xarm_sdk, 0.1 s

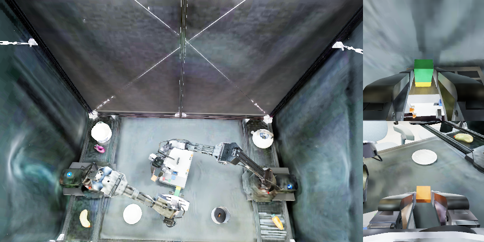R 10 135 83, -73 42 -54, 50 87 1, 24. L -74 12 43, 44 -8 -89, 24 97 3, 24. Camera -227 6 1251, 45 -1 -89, 2 -100 2
right.set_servo_cartesian([10.1, 135.4, 82.7, 179.4, -57.3, 150.4])
right.set_gripper_position(333)
left.set_servo_cartesian([-74.4, 11.9, 42.9, 178.2, 26.5, 165.4])
left.set_gripper_position(336)

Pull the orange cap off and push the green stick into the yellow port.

right.set_servo_cartesian([1.5, 124.0, 75.0, 180.8, -57.6, 149.5])
right.set_gripper_position(108)
left.set_servo_cartesian([-77.1, 11.9, 43.3, 178.4, 26.3, 165.3])
left.set_gripper_position(145)
